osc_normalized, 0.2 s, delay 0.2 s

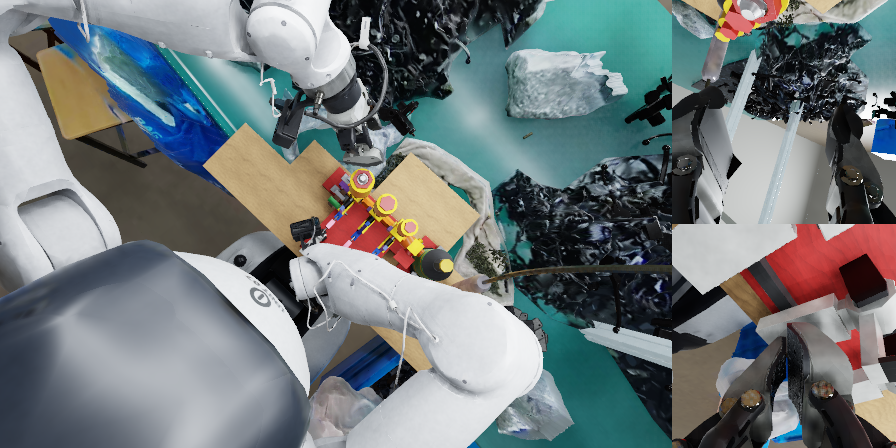R 197 -38 86, 0 1 -100, 86 -51 0, 0. L 411 50 416, 6 -54 -84, 81 52 -27, 58. Camera 241 -31 985, 6 6 -100, 69 -73 0

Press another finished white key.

[-0.004, -0.005, 0.060, -0.002, 0.004, 0.000, 1.00, 0.000, 0.000, 0.000, 0.000, 0.000, 0.000, 0.03]
